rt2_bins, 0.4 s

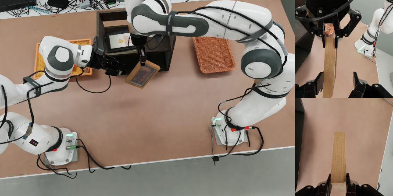R 303 -23 328, -37 -1 -93, -92 -16 37, 29. L 263 74 343, -13 -83 -55, -88 -16 45, 60. Camera -145 -13 1113, 30 -2 -95, -11 -99 -1

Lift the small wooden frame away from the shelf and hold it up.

0 127 133 130 129 132 123 254 128 128 128 128 128 128 84
